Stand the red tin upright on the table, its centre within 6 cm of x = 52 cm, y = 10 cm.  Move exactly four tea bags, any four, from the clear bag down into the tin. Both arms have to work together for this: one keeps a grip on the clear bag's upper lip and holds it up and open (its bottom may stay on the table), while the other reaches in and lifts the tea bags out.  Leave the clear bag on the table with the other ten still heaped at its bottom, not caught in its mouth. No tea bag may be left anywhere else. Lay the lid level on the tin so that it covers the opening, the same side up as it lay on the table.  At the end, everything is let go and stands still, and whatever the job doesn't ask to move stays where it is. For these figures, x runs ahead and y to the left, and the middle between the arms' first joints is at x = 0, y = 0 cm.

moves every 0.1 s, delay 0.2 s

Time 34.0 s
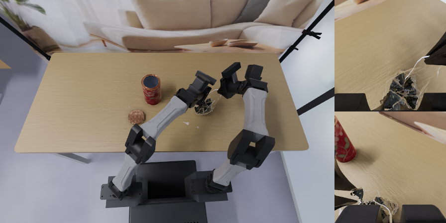C565 R567685363450565557577502564003 L545693359549568554577496436025

L436451517501495501500
L427453524502487499500
L422450527503482498500
L421448524504479498500
L422445521505478497500
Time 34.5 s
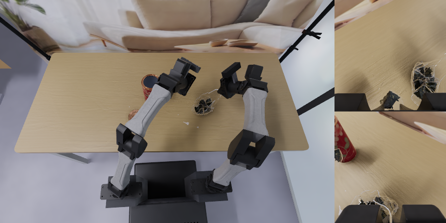C565 R567685363450565557577502564003 L522683366543573553579498438025

L428448515506478497500
L432454510505479498500
L443465506504481499500
L454471504503484499500
L470486504501488499500
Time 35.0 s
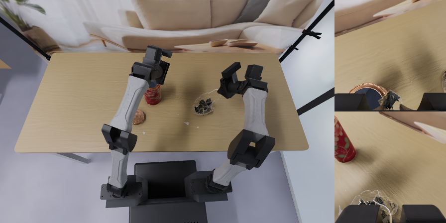C565 R567685363450565557577502564003 L493675376528574560591498459025

L481497505499491500500
L490503506499493500500
L495508507499494500500
L495506505499495500500
L495500504501495499500
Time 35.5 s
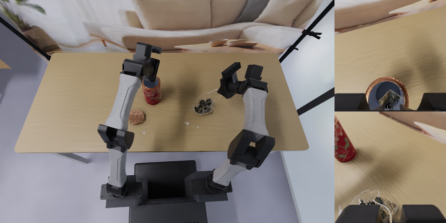C565 R567685363450565557577502564003 L484674377522576561594499467025

L495496503502495499500
L495494504502495499500
L495494504502495499500
L495493504503495499500
L495493504503496499500
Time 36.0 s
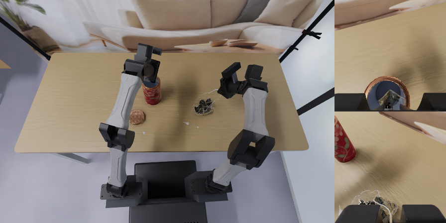C565 R567685363450565557577502564003 L484677377521578559595499468025

L496494503503497499500
L498494503503498499500
L500493503503499499500
L502489503504500499500
L502488503504500499500
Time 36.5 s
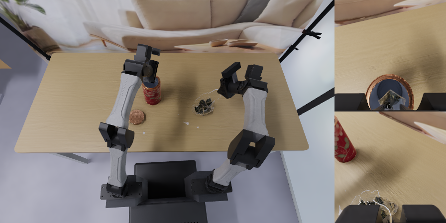C565 R567685363450565557577502564003 L482678377518579559596499472025

L502489502504501499500
L502489502504501499500
L502490501503501499500
L501492499
L501494498
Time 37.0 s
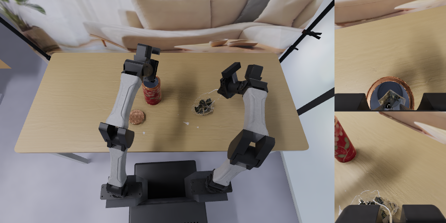C565 R567685363450565557577502564003 L482677378518577560596499472025

L501496499
L501497499
L501498499
hold
L500501498
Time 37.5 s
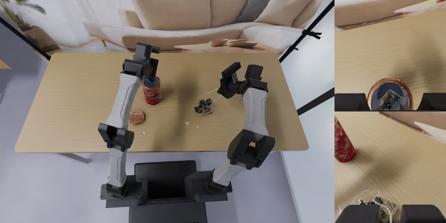C565 R567685363450565557577502564003 L482675379519576562596499472025

L500503498
L500504497
L500503498
L500503498
L499503498
L499509499497500501500
L499515500496500501500
L499526501493500502500
L498538502490500503500
L498548503488499504500
L498558503485499505500
L497557503486499505500
L497550501487499504500
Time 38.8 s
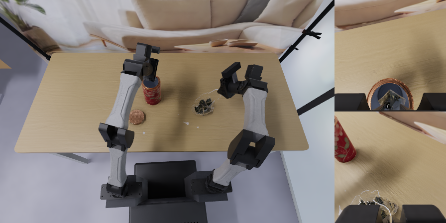C565 R567685363450565557577502564003 L483677379519577561596499472025

L497537500490499503500
L497530500492499502500
L497528500493499502500
L497527501493499502500
L497527501493499502500
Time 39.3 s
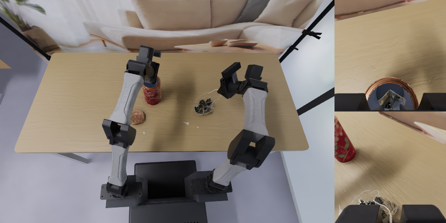C565 R567685363450565557577502564003 L483684379517581556596499472025

L497527501493499502500
L497524500494499502500
L497516499496499501500
L498506499
L498502499
hold
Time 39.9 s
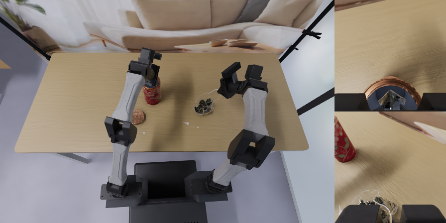C565 R567685363450565557577502564003 L482691380516585551596499473025

L501498501
L501496501
L501496501
L501496501
L501495501
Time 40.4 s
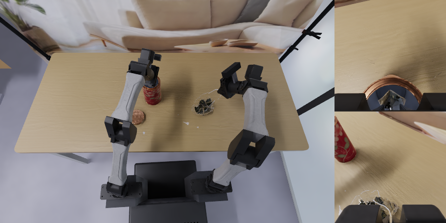C565 R567685363450565557577502564003 L482693379515585550596499473025

L501495500
L500495500
L500495500
L501495500501500500514
L500495500501500500510
L500496500501500500508
hold
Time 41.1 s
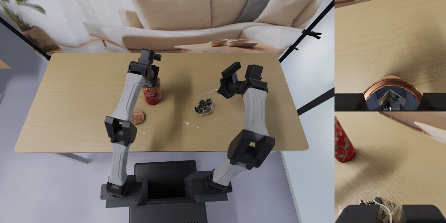C565 R567685363450565557577502564003 L482692379515585550596499473030

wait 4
L500492499501500499500
L500486498503501499500
L499467496507501498500
L498449493510500497500
L499438490513501496500
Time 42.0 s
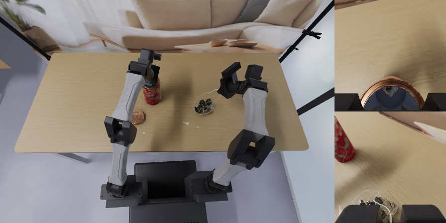C565 R567685363450565557577502564003 L482691379516585551596499473033

L500435488514501496500
L511449488512504496500
L522465489510506497500
L543486489508511497500
L564501489507515497500
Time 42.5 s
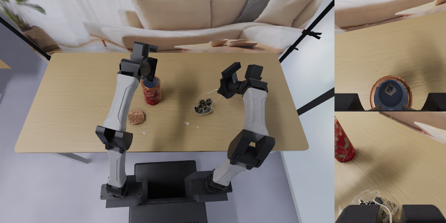C565 R567685363450565557577502564003 L481670376519574564596499473033

L580507486509519496500
L586503484512520495500
L585497478514520493500
L584489476516520490500
L577486473516519489500
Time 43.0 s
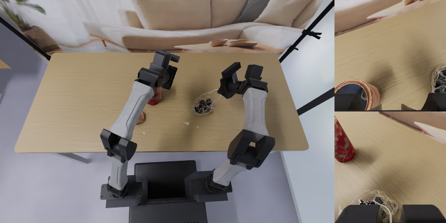C565 R567685363450565557577502564003 L506673367533572561589499454033

L571488472515518489500
L560499478511516492500
L551510483508513494500
L538528494503510498500
L528545500498507502500
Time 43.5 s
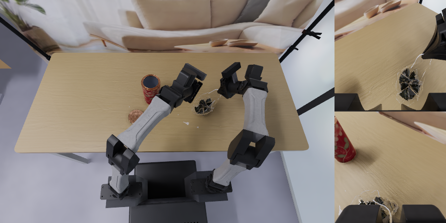C565 R567685363450565557577502564003 L533675353551562559576499435033

L520551506496505504500
L518560508494504506500
L514557505494504506500
L511547502495504505500
L510532501497504503500
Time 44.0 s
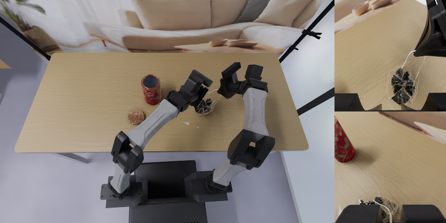C565 R567685363450565557577502564003 L539685353552564556574499432033

L510522502499504501500
L510519502499504501500
L510520502499504501500
L510520501499504501500
L510520501499504501500
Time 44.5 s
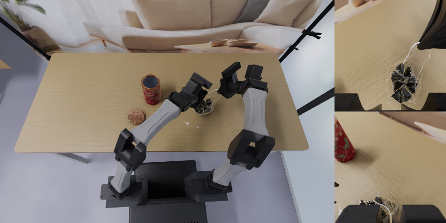C565 R567685363450565557577502564003 L540690353551567554574499432033

L509519500499504501500
L506514499499503501500
L504507498
L502500499
L501498500
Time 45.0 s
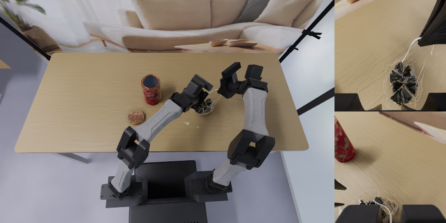C565 R567685363450565557577502564003 L541696353551568552572499430033

hold
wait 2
L503500503501498499500
L507501507503497498500
L516502516508495495500
L524505525511492492500
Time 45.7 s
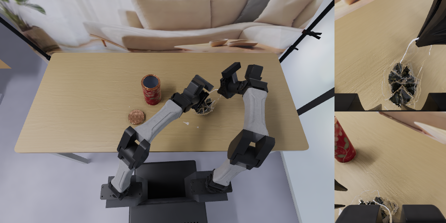C565 R567685363450565557577502564003 L543695354553567552571499430033

L528508530514489490500
L529506533515486487500
L523505530513486487500
L520501528512486488500
L512500522508488491500
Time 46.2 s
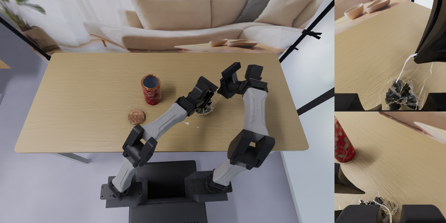C565 R567685363450565557577502564003 L552699360556555562573502432033

L505503516505490494500
L501502511502492496500
L498501508501494497500
L498501506500494498500
L497502505500495498500
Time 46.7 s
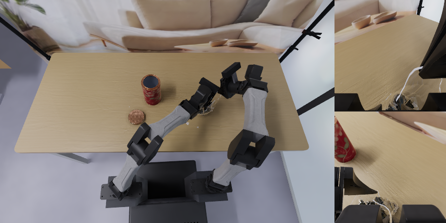C565 R567685363450565557577502564003 L557701365555546570578502437033

L496503505499495499500
L496504504499495499500
L497503504499495499500
L498503503499497500500
L499502502
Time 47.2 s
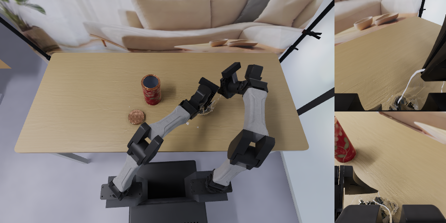C565 R567685363450565557577502564003 L557700366554545571579502439033

hold
L500497501
L500496501
L500496501
L500496500
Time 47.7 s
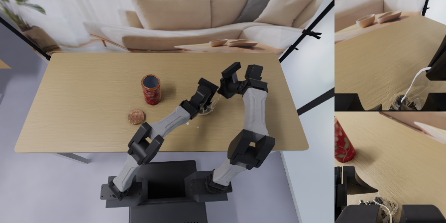C565 R567685363450565557577502564003 L556702366552545572581501441033

L500496500
L500496500
L500496500
L500496500
L500497500
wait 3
L500505499
L500510499499500502500
L500519499498500503500
L500528499496500504500
L499536499496500505500
L498541499495500506500
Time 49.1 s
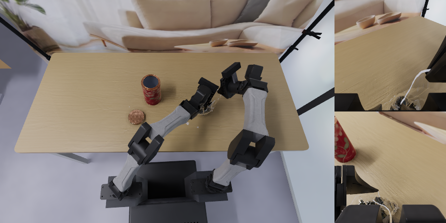C565 R567685363450565557577502564003 L556702367552545572581501441033

L497535498495500505500
L497529498496500504500
L498520498497500503500
L498516498498500502500
L498514498
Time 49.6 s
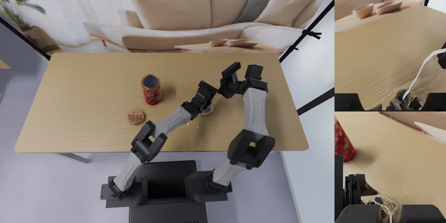C565 R567685363450565557577502564003 L556711367551550570581502441033

L498514498
L498514498
L498514498
L498514498
L498512498
L498511498
L498511498
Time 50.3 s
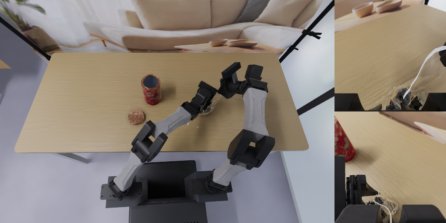C565 R567685363450565557577502564003 L556712367550550570581502441033

L498511498
L498510498
L498509498
L498509497
L498508497
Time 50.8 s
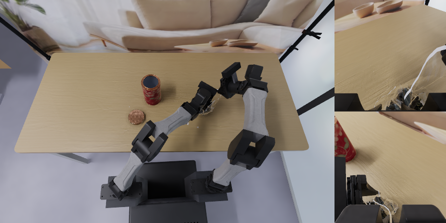C565 R567685363450565557577502564003 L556712367550550571581502441034

L499501498
hold
L500498499
L500499499
L499498499
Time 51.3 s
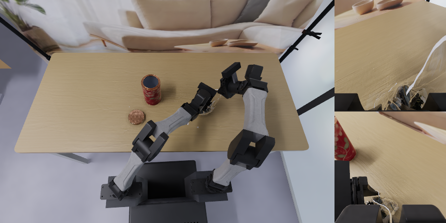C565 R567685363450565557577502564003 L556715367549551570581503441034

L499498499
hold
L500498498
L500499499
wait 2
L500498499
L500498499
L500498499
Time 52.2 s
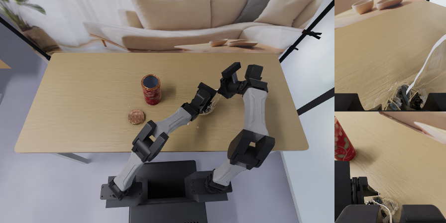C565 R567685363450565557577502564003 L556715366549552570581503441034

L500498500
L500497500
L500497500
L500497500
L500497500
L500497500
L501497500500500500495
L501497500500500500495
L500497501500500500490
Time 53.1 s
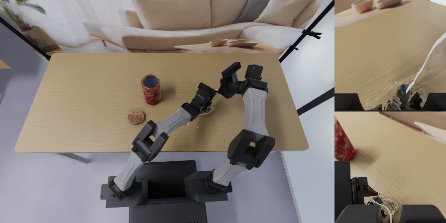C565 R567685363450565557577502564003 L555715366549552570581503441033

L500497501501500500490
L500497501501500500490
L501497501501500500490
L501496502501500499490
L501496502501500499490
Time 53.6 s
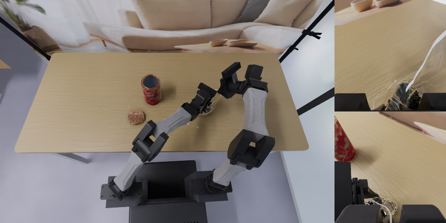C565 R567685363450565557577502564003 L555716366549553569581503441024

L502495502502500499490
L502495502502500499505
L502495502
L501495503
L501495503
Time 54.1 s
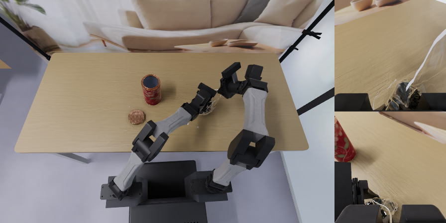C565 R567685363450565557577502564003 L555716366549554569581503441021

L501495503
L502495502
L502496502
L502496502
L502496502
L502496502
L502496502
L502496502
L502496502
L502496502
L502496502
L502496502
L502490502502500498500
L502485502502500497500
L502471502504500495500
L502457502506500494500
L501444501506501493500
L499433501507501493500
L493434496503505497500
L487442490498508503500
L476453479491513509500
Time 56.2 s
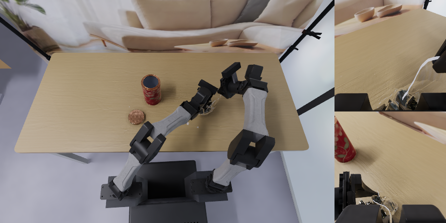C565 R567685363450565557577502564003 L556705366552547572581502441022

L464462472486515514500
L453468468483514515500
L447470466481513515500
L443474473483507513500
L440480482484502511500
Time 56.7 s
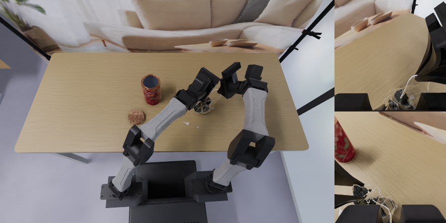C565 R567685363450565557577502564003 L550684363557554561572503431022

L431487498486494508500
L425490511488487507500
L419488519491482505500
L417483521493480503500
L417482518494478502500
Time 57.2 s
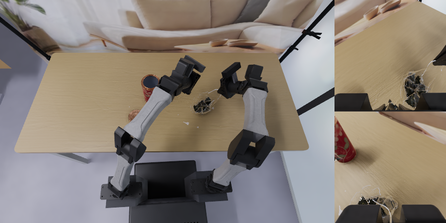C565 R567685363450565557577502564003 L528675366550565558576500435022

L418480514495477502500
L424480508495477501500
L430481503496478501500
L443491499494482501500
L453500497493484501500
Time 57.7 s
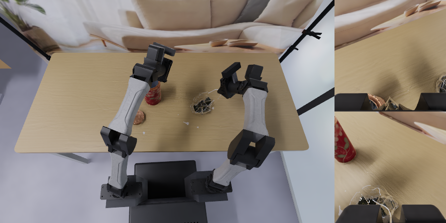C565 R567685363450565557577502564003 L497668377533567567590500456022

L468514498491488502500
L479527499489491503500
L487530498488493503500
L492535499488495503500
L492534497489495502500
